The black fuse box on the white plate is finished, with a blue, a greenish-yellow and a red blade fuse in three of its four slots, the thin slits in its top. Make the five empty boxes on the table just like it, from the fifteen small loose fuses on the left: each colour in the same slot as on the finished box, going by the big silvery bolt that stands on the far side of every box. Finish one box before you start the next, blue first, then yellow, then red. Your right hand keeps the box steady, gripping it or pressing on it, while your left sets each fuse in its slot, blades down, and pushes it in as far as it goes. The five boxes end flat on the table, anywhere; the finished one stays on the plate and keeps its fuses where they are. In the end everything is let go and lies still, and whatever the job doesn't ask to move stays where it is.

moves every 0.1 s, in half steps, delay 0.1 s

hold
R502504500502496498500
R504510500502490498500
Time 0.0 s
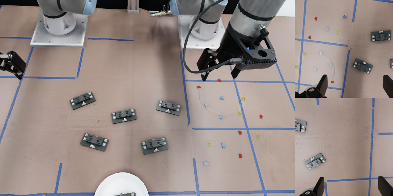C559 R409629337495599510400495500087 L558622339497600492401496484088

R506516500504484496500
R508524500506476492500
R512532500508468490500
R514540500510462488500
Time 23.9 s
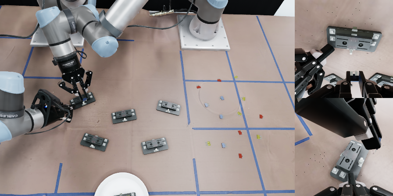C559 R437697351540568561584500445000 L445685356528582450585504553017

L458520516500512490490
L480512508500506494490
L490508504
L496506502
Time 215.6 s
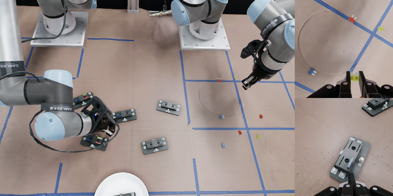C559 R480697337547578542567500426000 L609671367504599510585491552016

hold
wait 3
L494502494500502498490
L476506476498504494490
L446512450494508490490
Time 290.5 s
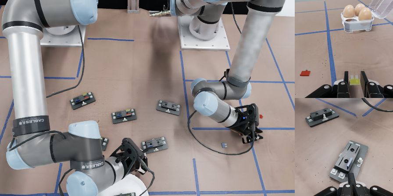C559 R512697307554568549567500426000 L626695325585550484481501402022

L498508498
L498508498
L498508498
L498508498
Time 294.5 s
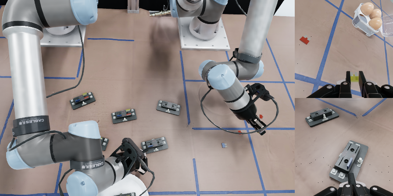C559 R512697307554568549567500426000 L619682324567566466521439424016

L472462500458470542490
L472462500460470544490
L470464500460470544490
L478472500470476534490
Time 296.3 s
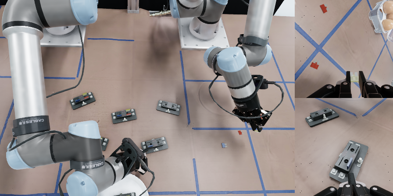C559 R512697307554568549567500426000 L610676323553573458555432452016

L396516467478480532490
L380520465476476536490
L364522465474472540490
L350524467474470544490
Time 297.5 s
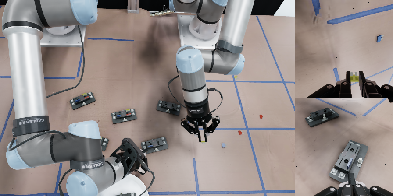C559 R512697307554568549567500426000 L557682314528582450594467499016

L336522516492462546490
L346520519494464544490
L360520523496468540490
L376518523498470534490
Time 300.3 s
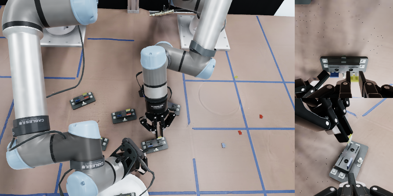C559 R512697307554568549567500426000 L523689319514587452596500527016

L500512502
L500512502
L500510502
L502510502
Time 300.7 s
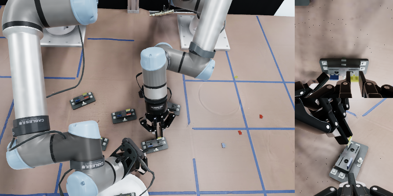C559 R512697307554568549567500426000 L523690319514587452596500527016

L502508502
L502508502
L502508500
L502508500
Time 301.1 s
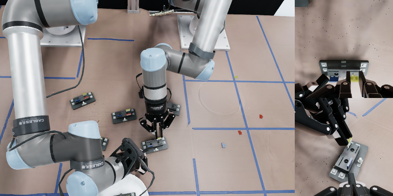C559 R512697307554568549567500426000 L523691320514587452596500527016

L502508500
L502508500
L502508500
L502510500
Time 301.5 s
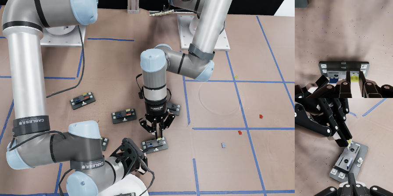C559 R512697307554568549567500426000 L523692319514587452596500527016

L502508500
L502508500
L502506500
L502504500
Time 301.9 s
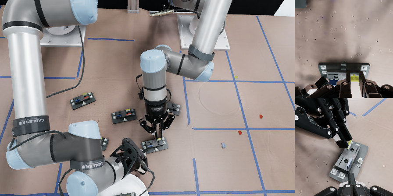C559 R512697307554568549567500426000 L523693319514587452596500527016

hold
hold
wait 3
L500500502500502500516
L500500502500502500516
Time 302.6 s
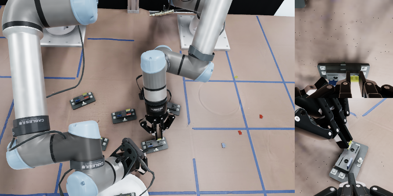C559 R512697307554568549567500426000 L523693319514586452596500527016

L500500502500502500516
L500498500502500500516
L500486500502500500515
L498474500
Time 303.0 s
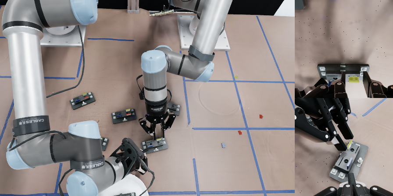C559 R512697307554568549567500426000 L523694320513587452596500527032

L498464498
L498458496
L500456496
L502456498500502500500
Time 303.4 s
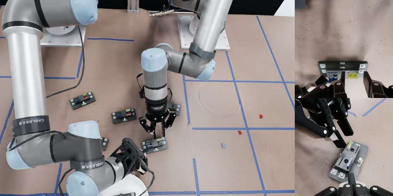C559 R512697307554568549567500426000 L523690320514587453596499527032

L504456498
L506456498502504496500
L508458498502504496500
L508458498502506494500
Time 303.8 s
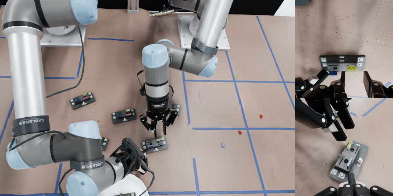C559 R512697307554568549567500426000 L524686320514587453597499525032

L510458500502508492500
L512456500502508492500
L512456500502510490500
L514456500502512488500
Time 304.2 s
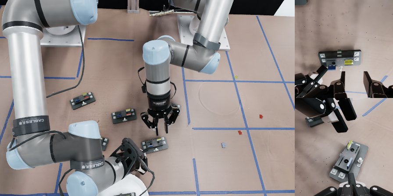C559 R512697307554568549567500426000 L525682320515588454597495522032

L514456500504512488500
L516456500504514486500
L516456500504516486500
L516456500504516484500
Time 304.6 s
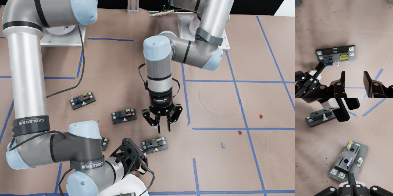C559 R512697307554568549567500426000 L527677321517588455598490517032

L516456502504518482500
L518456502504520480500
L518456502504520480500
L518456502506522478500
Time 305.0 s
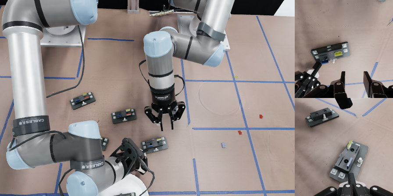C559 R512697307554568549567500426000 L529673321520587455598482509032

L518458502506524478500
L518458502508524476500
L520458502508526476500
L520456504510528474500
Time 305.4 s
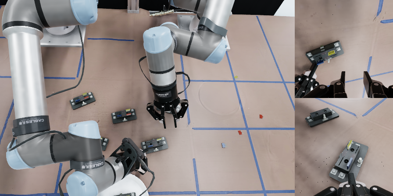C559 R512697307554568549567500426000 L532669322524587456596473498032

L520456504510528472500
L522456504512530472500
L522456504512530470500
L522456504514532470500
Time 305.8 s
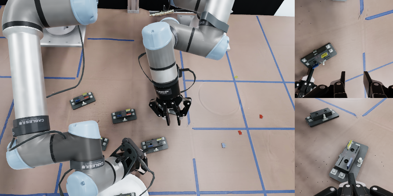C559 R512697307554568549567500426000 L534664323528586457591462485032

L522456504514532468500
L524456504516534468500
L524456504518536468500
L524456504520536466500
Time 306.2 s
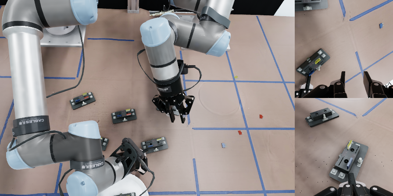C559 R512697307554568549567500426000 L537660323534585459583452470032

L524456504520538466500
L526456504522538464500
L526454504524540464500
L526454506526540462500
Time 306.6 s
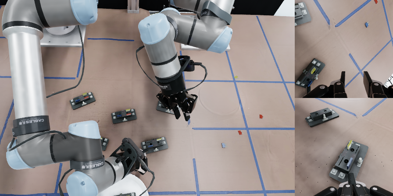C559 R512697307554568549567500426000 L541656324540583461569445453032

L526454506528540462500
L526456506532542462500
L528456506534542462500
L520464504526532472500
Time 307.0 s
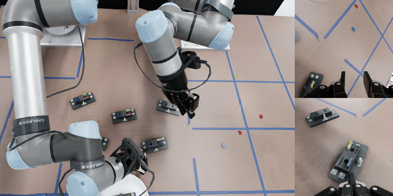C559 R512697307554568549567500426000 L544651325546581464551443436032

L514472502518522480500
L508480500510512488500
L502486500504506494500
L500490498
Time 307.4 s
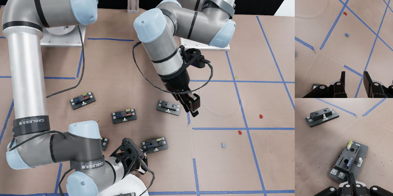C559 R512697307554568549567500426000 L546649325550580466540445427032

L498492498
L498492498
L498492498
L498494498
L498494500
L500494500
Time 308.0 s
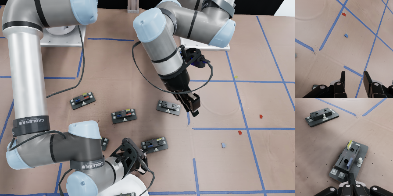C559 R512697307554568549567500426000 L546648325550580466539444427032

L500496500
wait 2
L504500498
L514510492502502498500
L528522484502506494500
L550540474504510488500
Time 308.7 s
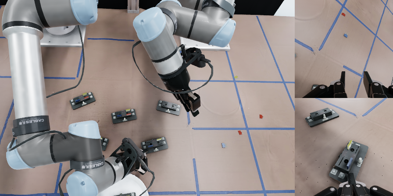C559 R512697307554568549567500426000 L546648325550580466539444427032

L572560469508516482500
L596576463512520478500
L618588463514522474500
L638598465518524470500
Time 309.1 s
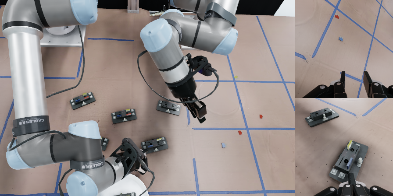C559 R512697307554568549567500426000 L555655321553577465529444423032

L656606473520526466500
L672612486524526462500
L684614500528528458500
L692612518532526456500
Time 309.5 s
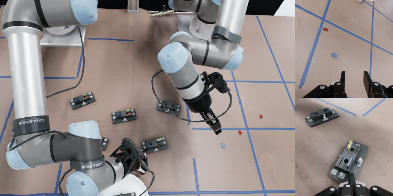C559 R512697307554568549567500426000 L574667317560572465513448416032

L696608536534526456500
L696602554538524454500
L691594570540522456500
L683586584542520456500
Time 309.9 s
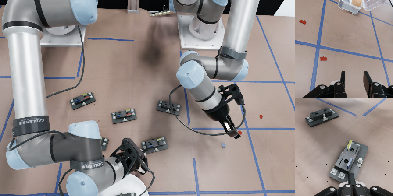C559 R512697307554568549567500426000 L597680321569565467495460409032

L673576596542516458500
L659566603542514462500
L643556607540512464500
L627548607538508468500
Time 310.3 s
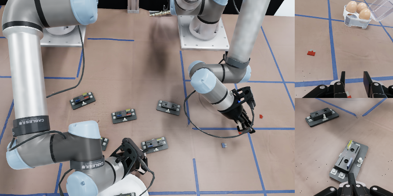C559 R512697307554568549567500426000 L618688332577557473483478404032

L607538603536506472500
L589530593532504478500
L569524577526504482500
L549518558520502488500
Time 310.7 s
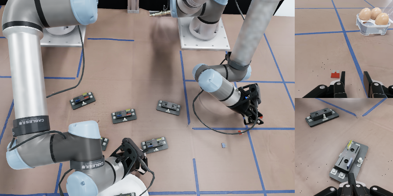C559 R512697307554568549567500426000 L630692343583552478478494403032

L530512538512502492500
L518508522508500496500
L508506512
L504504508
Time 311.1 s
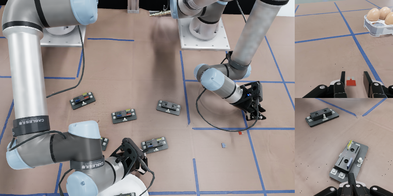C559 R512697307554568549567500426000 L634693347584550480478499403032

L502504504
L502504504
L500504504
L500504504
L500504504
L500504502
L500504502
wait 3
L500506502500500500494
L500508502500498500494
L500508502500498500494
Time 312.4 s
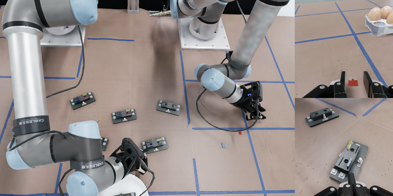C559 R512697307554568549567500426000 L634694348584550481478500402032

L500508502
L500508500
L500508498500496500500
L500508498
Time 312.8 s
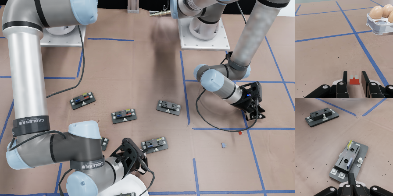C559 R512697307554568549567500426000 L634695348585550482479500402026

L500506498
L500506498
L500506498
L500508498
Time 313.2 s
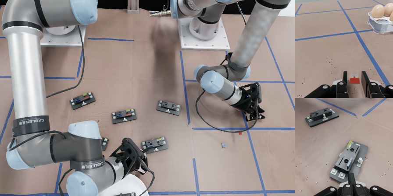C559 R512697307554568549567500426000 L634696348585550483480500402026

L500508498
L500506498
L500506498
L500504498
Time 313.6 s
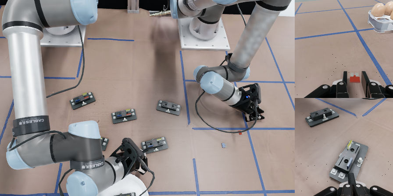C559 R512697307554568549567500426000 L634697348585550483480501402026

hold
hold
hold
hold
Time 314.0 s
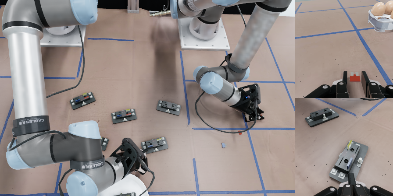C559 R512697307554568549567500426000 L634697348585550483480500402026

hold
L498500500500500500474
L498500500500500500474
L498500500500500500474
hold
